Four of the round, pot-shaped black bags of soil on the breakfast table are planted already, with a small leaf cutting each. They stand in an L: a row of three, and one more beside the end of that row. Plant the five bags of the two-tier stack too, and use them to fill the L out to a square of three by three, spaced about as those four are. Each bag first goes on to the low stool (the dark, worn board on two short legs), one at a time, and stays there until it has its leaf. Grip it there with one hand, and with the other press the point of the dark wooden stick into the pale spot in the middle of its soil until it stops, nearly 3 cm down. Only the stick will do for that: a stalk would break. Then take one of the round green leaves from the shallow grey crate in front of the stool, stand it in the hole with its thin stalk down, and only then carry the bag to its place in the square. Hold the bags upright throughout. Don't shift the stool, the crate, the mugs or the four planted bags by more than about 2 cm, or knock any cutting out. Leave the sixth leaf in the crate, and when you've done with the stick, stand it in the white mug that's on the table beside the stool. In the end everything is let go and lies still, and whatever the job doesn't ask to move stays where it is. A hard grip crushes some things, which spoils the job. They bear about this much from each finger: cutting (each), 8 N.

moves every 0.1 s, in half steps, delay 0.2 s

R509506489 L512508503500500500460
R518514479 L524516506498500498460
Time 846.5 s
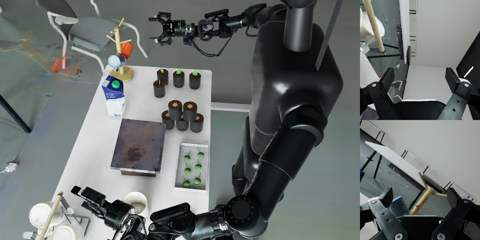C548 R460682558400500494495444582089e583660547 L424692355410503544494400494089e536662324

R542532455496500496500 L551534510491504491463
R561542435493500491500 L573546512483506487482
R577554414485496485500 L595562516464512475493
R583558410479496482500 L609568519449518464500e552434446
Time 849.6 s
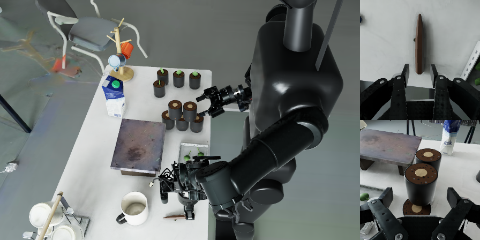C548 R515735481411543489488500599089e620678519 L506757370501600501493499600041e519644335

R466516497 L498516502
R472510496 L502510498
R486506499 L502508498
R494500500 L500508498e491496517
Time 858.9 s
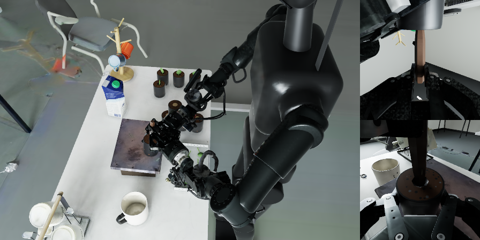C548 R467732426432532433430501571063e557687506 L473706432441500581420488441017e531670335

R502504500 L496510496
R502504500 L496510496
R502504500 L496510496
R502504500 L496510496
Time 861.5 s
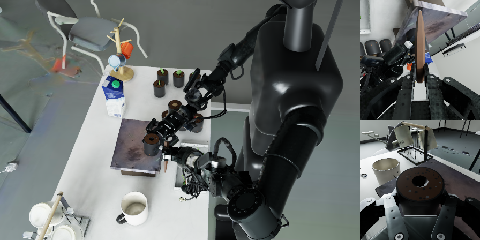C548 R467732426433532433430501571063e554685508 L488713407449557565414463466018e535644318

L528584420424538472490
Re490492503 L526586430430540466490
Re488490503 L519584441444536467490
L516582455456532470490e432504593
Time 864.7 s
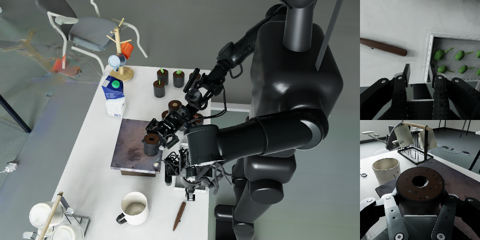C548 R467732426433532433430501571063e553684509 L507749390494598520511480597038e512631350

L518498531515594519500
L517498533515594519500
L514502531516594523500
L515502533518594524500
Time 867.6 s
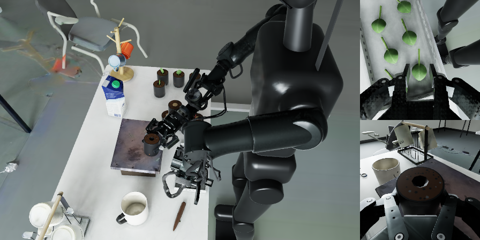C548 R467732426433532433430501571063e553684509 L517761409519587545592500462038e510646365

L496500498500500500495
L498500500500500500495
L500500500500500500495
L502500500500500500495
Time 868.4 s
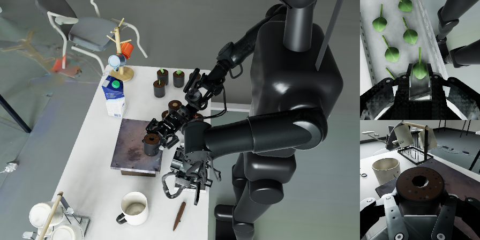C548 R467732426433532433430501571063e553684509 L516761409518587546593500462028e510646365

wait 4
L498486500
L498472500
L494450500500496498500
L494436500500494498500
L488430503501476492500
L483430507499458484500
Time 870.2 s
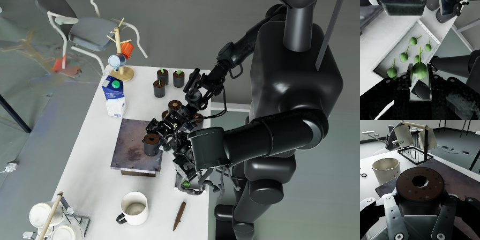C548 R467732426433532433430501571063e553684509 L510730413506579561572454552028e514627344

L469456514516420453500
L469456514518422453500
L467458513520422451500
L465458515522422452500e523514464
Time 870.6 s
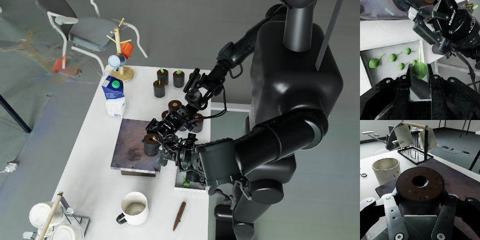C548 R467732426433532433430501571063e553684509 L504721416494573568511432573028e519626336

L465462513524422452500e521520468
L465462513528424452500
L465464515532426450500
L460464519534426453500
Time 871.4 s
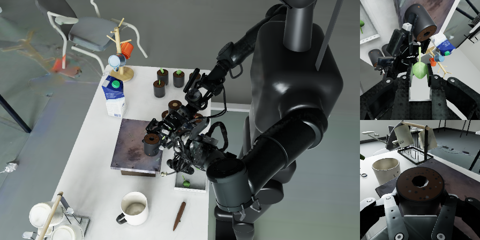C548 R467732426433532433430501571063e553684509 L487704424460558571414450492028e524634328

L460498523533456468500
L456508523526466478500e492554519
L469532516517476485500e497554518
L479550508511486491500
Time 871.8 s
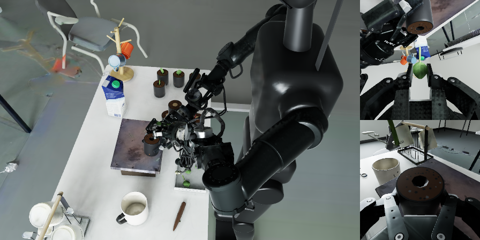C548 R467732426433532433430501571063e553684509 L478701428447551568416480450028e522642330

L492550501502494494500
L496536498
L500518500
L500508500
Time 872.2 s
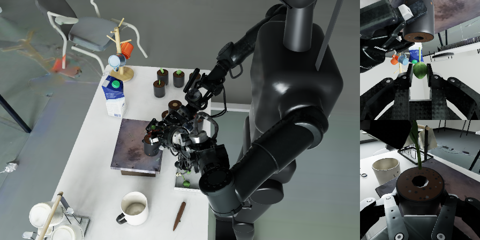C548 R467732426433532433430501571063e553684509 L474708429444550566420488441028e522650333

hold
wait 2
L498510498
L498516498
L498522498
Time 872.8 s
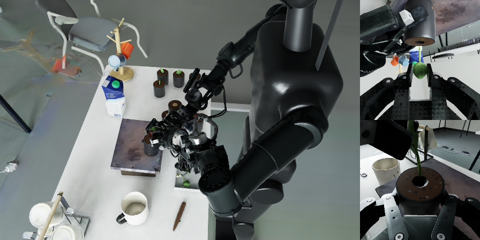C548 R467732426433532433430501571063e553684509 L474710430444550566420488441028e522651334

L498524498
L498526498
L500526498
L500524498
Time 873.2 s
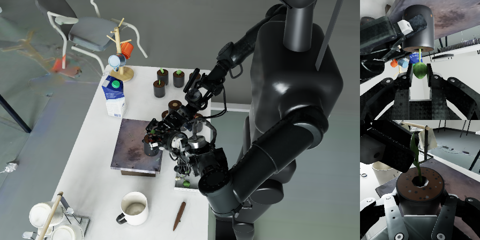C548 R467732426433532433430501571063e553684509 L474714429444550566420488441028e522653334

L500520498e508520501
L500512500e508516499
L502506500
hold
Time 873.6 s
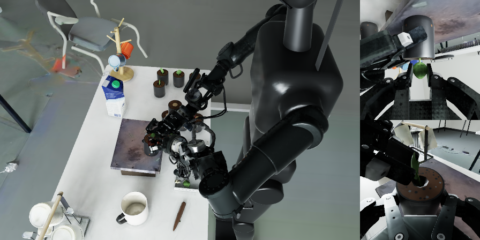C548 R467732426433532433430501571063e553684509 L473718429444550566420488441028e523656335

hold
L500498500500500500517
L500498500500500500517
L500498500500500500511
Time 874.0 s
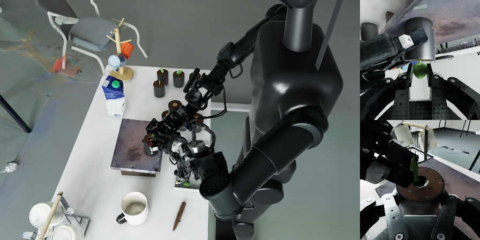C548 R467732426433532433430501571063e553684509 L473719429444550566420488441030e523657335

hold
L509486489
L518474479
L523462468
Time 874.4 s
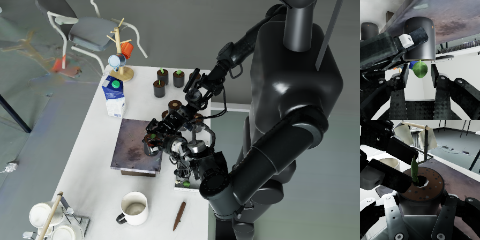C548 R467732426433532433430501571063e553684509 L474718429444550566420488441044e523656334

L525456460
L528454456e536470449
L530452452e540470449
L525466462
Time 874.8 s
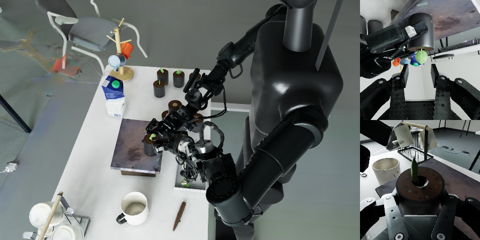C548 R467732426433532433430501571063e553684509 L480711423444550566420489441044e527651328

L514480473
L505490486
L500496494
hold
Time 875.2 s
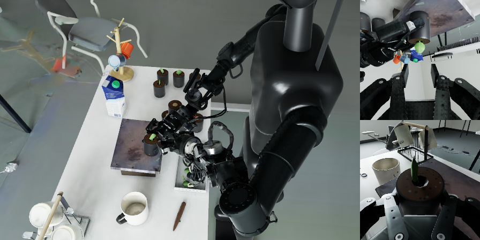C548 R467732426433532433430501571063e553684509 L484704417444550566420488441044e532647321

hold
R500490500 L503510490
R500478500 L505518482496500500500
R498452504 L515538463482506499500
R496428506 L518550449470510498500
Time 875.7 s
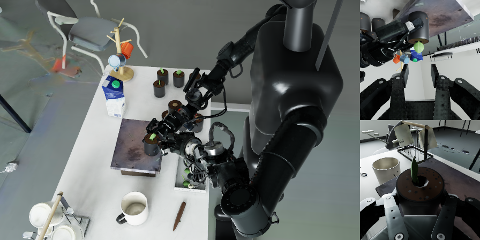C548 R468732426433534434430501571063e553683510 L484705416444550566420488441044e533646320

R492418523496506506490 L521562433450520496500
R493426540498510504490 L526564428436530495500
R493444566498520502490 L522564424430540492500
R493452586500528502490 L524568422429548486500
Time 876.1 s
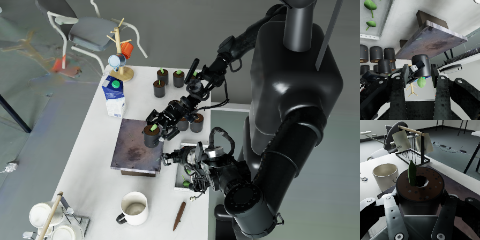C548 R468722431431535436432500573063e554680517 L490717405454569555413476457044e533642319

R496472600500532500490 L520570425433550481500
R496480606498536500490 L521570433440552477500
R495494610500538498490 L516564445452548476500
R495500608500538498490 L513560457462542477500
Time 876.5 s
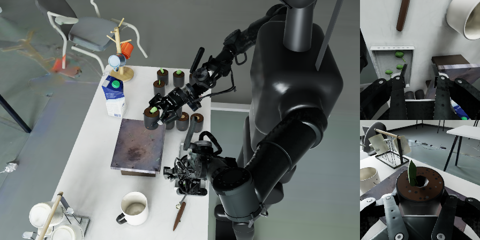C548 R467717450420536452449500586063e561679526 L497733388479595525402478503044e526636326

R493506608498538500490 L509558469473530482500e456502571
R495512608498540500490 L508558479483522487500e467512560
R495516608498540498490e543524489 L505542488491512493500
R494518606498538498490e542528481 L502530494496506498500
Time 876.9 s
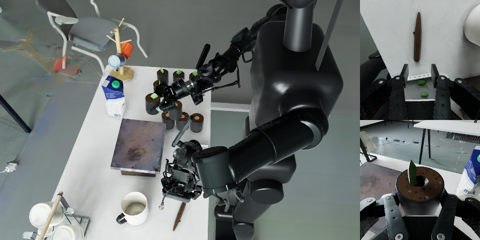C548 R466719473411539477475499597063e570680529 L500745379498600504405497531044e516635338

R494526606496540500490 L504516498
R496532604498540500490 L502506498
R494536598498534500490
R493538592496530500490e517526467 Le495490514
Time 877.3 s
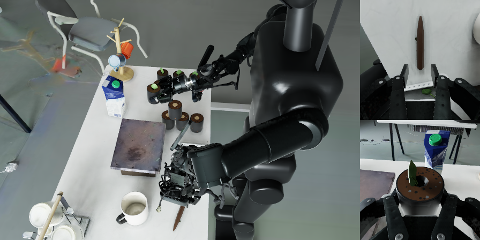C548 R466726497409542503503499600063e577684527 L501750377501600501406500535044e514638343

R494544574498520500490e517526465 Le493490513
R498550556496512502490 L498500502
R495558532498506502490
R495564514
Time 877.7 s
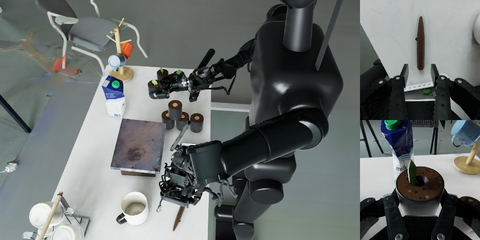C548 R466736514412544519520500598063e579688522 L501750377501600501406500535044e514637344

R492558495
R492552495e481516462
R490536495e483512467
R490526495
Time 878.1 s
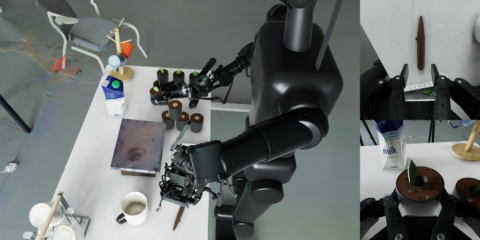C548 R466751518413545520522499598063e577690517 L501750377501600501406501535044e514637344

R488514495 Le495490512
R490510495 Le495490512
R491500493 L496498500
R494496494
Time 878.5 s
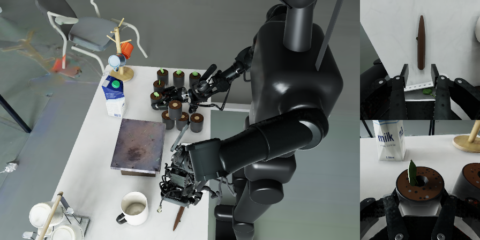C548 R466758518413544521523500597063e574691512 L501750377501600501406501535044e513636345

R496496494
R496496494
R496496494
R496496494
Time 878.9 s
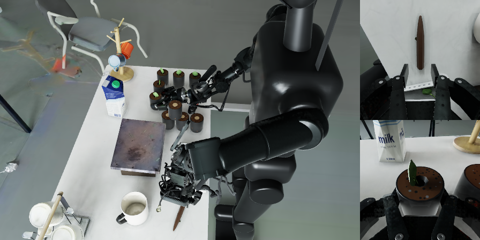C548 R465758518412544520523500597063e573691512 L501750377501600501406501535044e513636345

R496496496
R496498498
R498498498
hold
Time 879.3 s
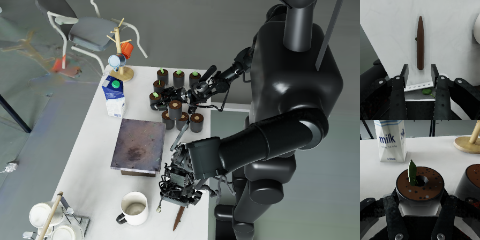C548 R465758517412544520522500597063e573692511 L501750377501600501406500535044e513635345

hold
R498498500500500502514
R498498500500500502509
R500498500500500500506
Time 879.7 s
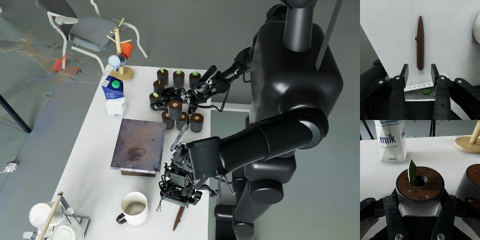C548 R465757517412543520522500597064e573692511 L501750377501600501406500535044e513635346

hold
R508494501
R516490501
R539474495
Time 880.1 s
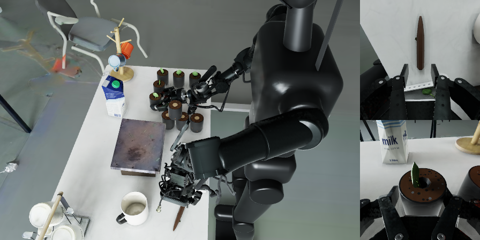C548 R465757516412543520522501598072e574692512 L501750377501600501406500535044e513635346

R555462490
R559454485500494500500
R558450483500488500500
R556448480500468500517
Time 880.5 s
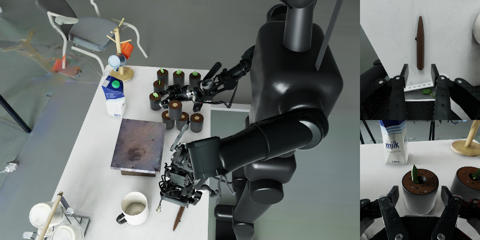C548 R472750515412543520522501598072e583690517 L501750377501600501406500535044e513635346

R556450474500450498517
R569450469502430498511
R580448454502414500500
R578460458504418500500
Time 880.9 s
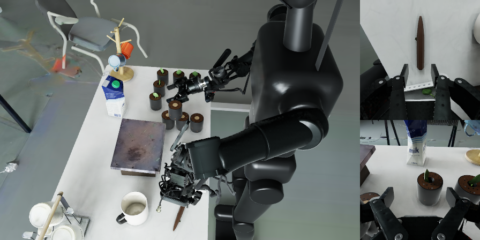C548 R483739508410542493493502600087e594681530 L501750377501600501406500535044e513635346

R567468459504426498500
R545480459504444500500
R527486460504460502500
R515496461500476500500
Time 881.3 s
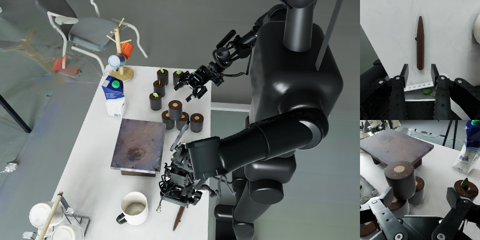C548 R498731497428542446440501580088e595666543 L501750377501600501406500535044e513635346

R502500472500488500500
R499502484
R501500492
hold
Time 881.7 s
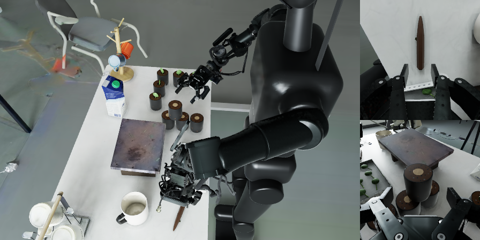C548 R501730491437543435429500570088e591665544 L501750377501600501406500535044e513636346

hold
R493508491 L500518502
R487516483 L500534502
R472528470 L506548500
R463538461 L506554498
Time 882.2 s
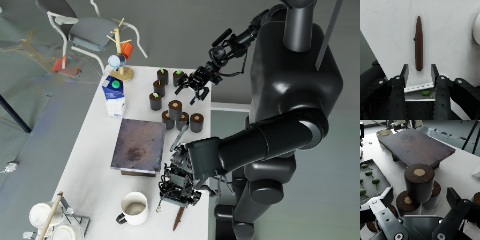C548 R500732490437543435428500570088e590667543 L500752378500600501406500535044e513637346

R463530461 L506546498
R469522465 L506534498
R476516474 L504518500
R481512480 L502508498
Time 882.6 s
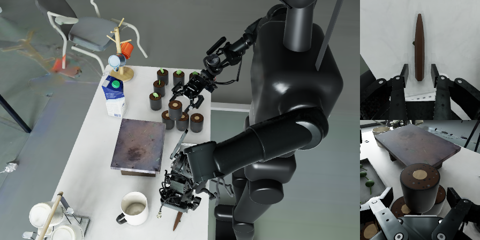C548 R494738483437543435428500570088e585674538 L500761378500600501406500535044e513644349

R489506491500500500493 L500502500500500500493
R496500496500500500493 L502500498500500500493
R500500498500500500485 L502500498500500500485
R500500498500500500485 L502500498500500500485
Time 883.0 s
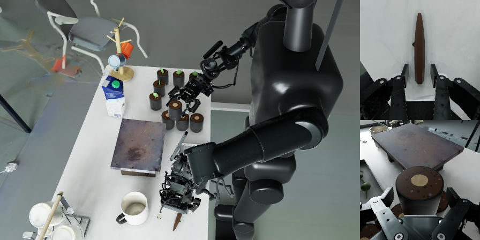C548 R490740480437543435428500570085e582676536 L500763378500600501406500535040e513646349

R500500500500500500485 L502500498500500500485
R500500500500500500485 L502500498500500500485
R500500500500500500485 L500500500500500500487
R500500500500500500485 L500500500500500500489
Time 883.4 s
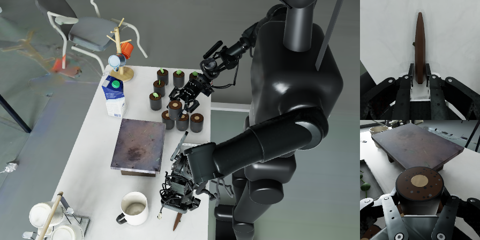C548 R490740480437543435428500570065e582676536 L501763378500600501406500535020e513646349

R500500500500500500493 L500500500500500500493
R500500500500500500493 L500500500500500500493
R500500500500500500493 L500500500500500500493
hold
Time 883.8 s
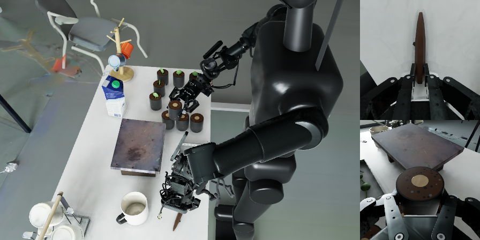C548 R490740480437543435428500570063e582676536 L501763378500600501406500535018e513645349

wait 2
R500488500 L500486500
R500476500 L500474500
R495454492 L496448506
R491438485 L493428509502498502490
R483436461498500504490 L482416529513490511490
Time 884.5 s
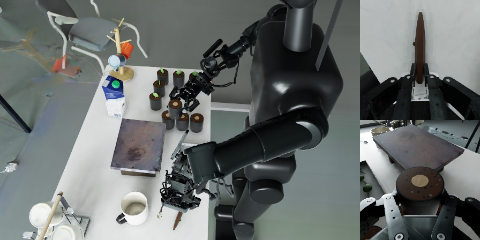C548 R491737479438543435428501569063e582675537 L501759377501600501406501535018e513642347

R474442444 L477410542521484518490
R463448411494500506490 L472406554538474529490
R455452388491500507490 L467404564551466536490
R454464374491500507490 L471402564562462533490
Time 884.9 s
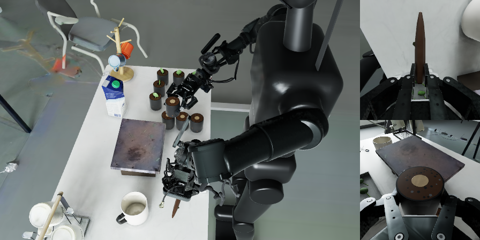C548 R487727471437543436429500570063e580674537 L498742385490599512404487527017e516633340

R450468374491500509490 L473402568570462530490
R450482376491500509490 L471404568576464524490
R451492384491500507490 L470408570579468520490
R462508403494500504490 L470414572581474514490
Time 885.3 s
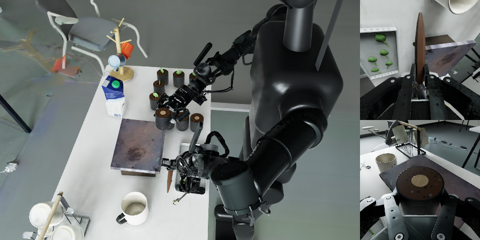C548 R477722447434537435430500571063e571682526 L490721400460577549409460488017e527633325

R466516419496500504490 L472418574583482511490
R476532446 L470428570576488508490
R483540465 L475438568568494503490
R489536483 L477448566552498502490e494572528
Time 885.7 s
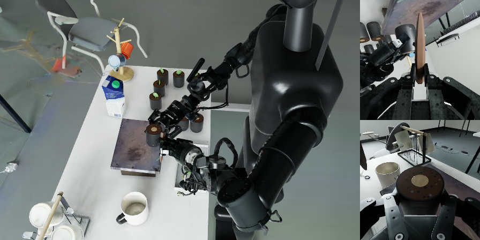C548 R470725430433533434430500571063e562687512 L483701415442533575419469451017e530642322

R495526490e481494488 L477456562538500501490e494564530
R496516494e482492497 L480476553526502500490
R496514498 L480498545514502499490
R496506500 L488510529506500498490
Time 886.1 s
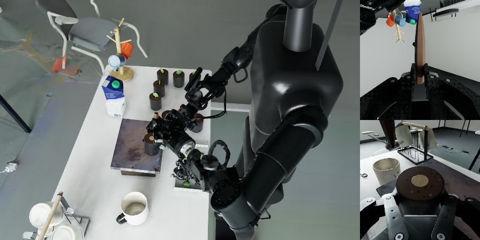C548 R468732426433533434430501571063e558688507 L477691428440504580420486441017e529654327

R500506500 L495514516
R500506502 L498512506e506520504
R500506502 L500504504e508514501
R502506502
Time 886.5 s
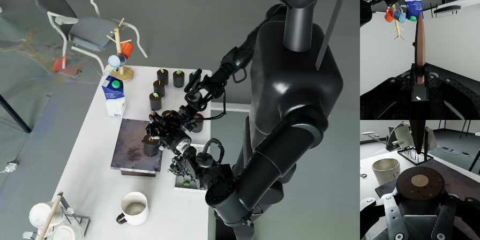C548 R467732426432531433430500571063e557687506 L474692432440501580420488441017e527659331

R502506502
R502506502
R502504502
R502504502
R502504500
